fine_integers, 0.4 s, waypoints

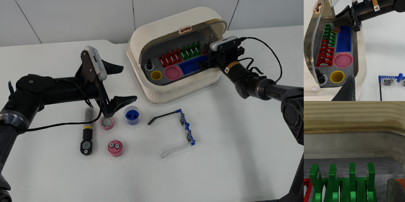R 554 -221 157, 91 27 -32, 29 -96 0, 16. L 350 76 307, 26 -87 -42, -96 -29 -1, 89. Camera 9 43 896, 43 -5 -90, -11 -99 0
55376,-22096,15698,-23968,-3547,-17231,1583,34977,7627,30698,17793,-13284,11376,8928

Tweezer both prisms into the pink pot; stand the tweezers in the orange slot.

55378,-22085,15477,-24106,-3571,-17096,3126,35014,7631,30696,17791,-13288,11392,9026
